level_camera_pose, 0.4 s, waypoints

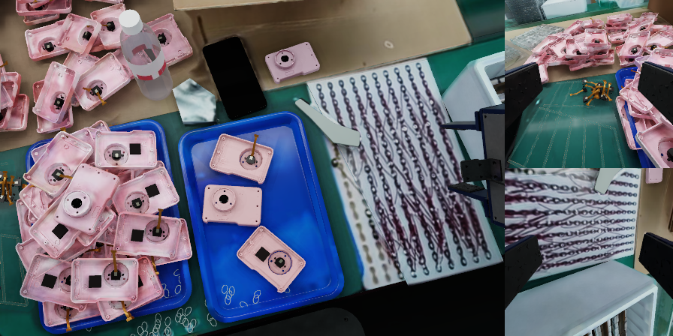R 297 708 231, -24 88 40, -18 -45 88, 86. L -434 697 115, -22 43 87, 98 13 18, 86. Camera 868, -1 96 29, 100 1 0
R574677308476588540482455588086 L391674279478543587598513518086

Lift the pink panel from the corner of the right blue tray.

R554665304457588518484473595086 L404659295504552585600492500086
